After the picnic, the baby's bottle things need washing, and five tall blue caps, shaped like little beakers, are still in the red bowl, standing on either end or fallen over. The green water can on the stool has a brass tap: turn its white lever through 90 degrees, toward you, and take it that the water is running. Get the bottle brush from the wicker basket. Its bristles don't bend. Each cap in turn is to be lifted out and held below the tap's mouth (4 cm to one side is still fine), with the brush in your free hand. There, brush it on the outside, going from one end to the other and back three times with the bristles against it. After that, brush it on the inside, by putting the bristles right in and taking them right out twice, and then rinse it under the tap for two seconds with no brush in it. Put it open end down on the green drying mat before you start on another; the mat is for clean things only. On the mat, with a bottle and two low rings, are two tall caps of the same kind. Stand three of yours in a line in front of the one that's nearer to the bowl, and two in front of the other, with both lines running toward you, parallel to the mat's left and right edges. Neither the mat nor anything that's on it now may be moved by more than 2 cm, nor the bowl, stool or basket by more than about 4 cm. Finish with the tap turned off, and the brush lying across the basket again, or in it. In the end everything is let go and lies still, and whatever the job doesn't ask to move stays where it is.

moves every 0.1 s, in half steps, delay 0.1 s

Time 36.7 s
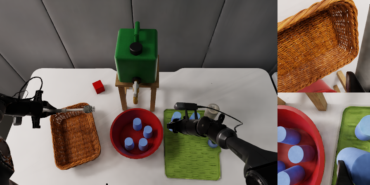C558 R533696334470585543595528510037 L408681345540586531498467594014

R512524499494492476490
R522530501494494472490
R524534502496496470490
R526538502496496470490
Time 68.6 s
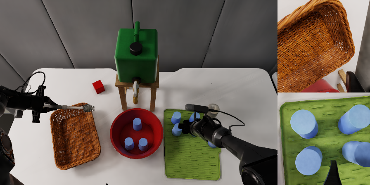C558 R553702333510591540598497482055 L408681350541587528507466594014

R412480500500478504500
R410484496498478504500
R409488492498478502500
R411494488496478500500
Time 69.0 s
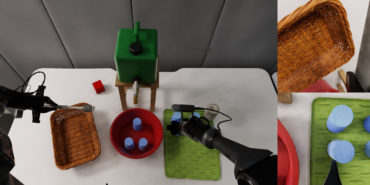C558 R539699332504592540600498494055 L408681350541587528507466594014

R413494482496478502500
R412494478496478502500
R414492476496478502500
R414492472496478502500
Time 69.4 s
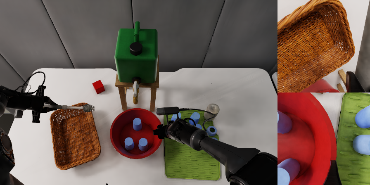C558 R527699329500592538600498506055 L408681350541587528507466594014

R416492467496478502500
R422494467496480502500
R444496476496486502500
R455496479496488502500
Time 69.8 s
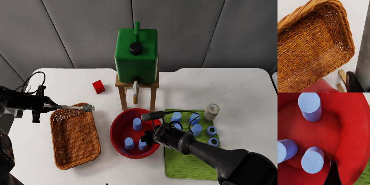C558 R513698323495593536598498519055 L408681350541587528507466594014

R459496481496490502500
R461494481498490502500
R465494482498490502500
R471494486498492502500
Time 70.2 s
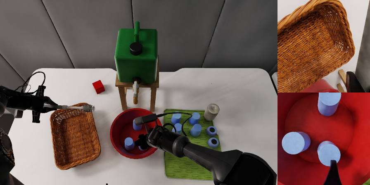C558 R507698320493594534597498525055 L408681350541587528507466594014

R475496490498494502500
R475496490
R477496491500494502500
R477494491
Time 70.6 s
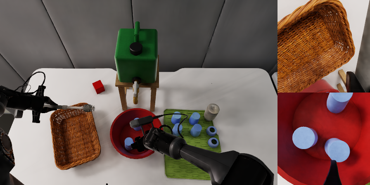C558 R504698318492594533596498528055 L408681350541587528507466594014

R480494493498496502500
R484494495
R490496499
R492496501
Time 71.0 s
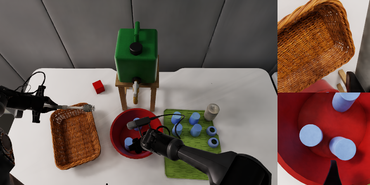C558 R502698317492594532595498530055 L408681350541587528507466594014

R492496501
R492496501
R492496501
R494496500
R496498500
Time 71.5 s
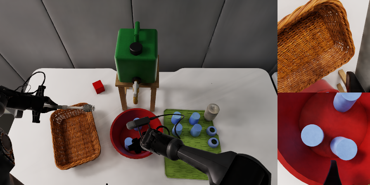C558 R501697317491594532595498530055 L408681350541587528507466594014

hold
hold
hold
R497528508
R493558514502500502500
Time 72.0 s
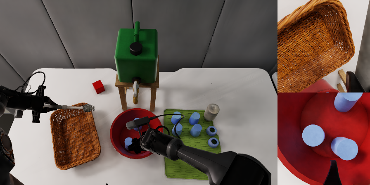C558 R501698316491594532595499530055 L408681350541587528507466594014

R493558516
R497558516
R501556516
R503554516
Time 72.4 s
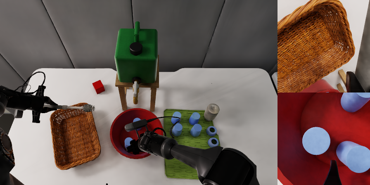C558 R499706318490594532595499532055 L408681350541587528507466594014

R503550514
R505532512
R507520508
R506508506
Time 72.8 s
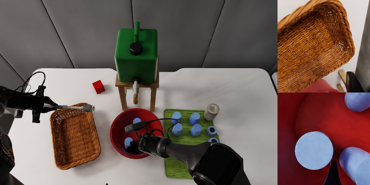C558 R498713320490594532595499532055 L408681350541587528507466594014

R506504504
R506504504500502500460
R508504503500502500460
R506504502500500500460
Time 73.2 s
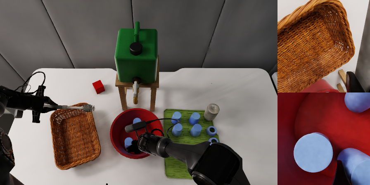C558 R498714320490594532595499531040 L408681350541587528507466594014

R506502500500500500463
R504502500500500500463
R504502500500500500463
R504476500507508512490
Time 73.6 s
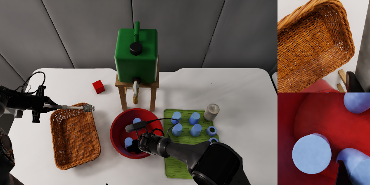C558 R498714320489594533595500531038 L408681350541587528507466594014

R504448498512514523490
R502430500514520535490
R492418505517520543490
R487424513517518547490
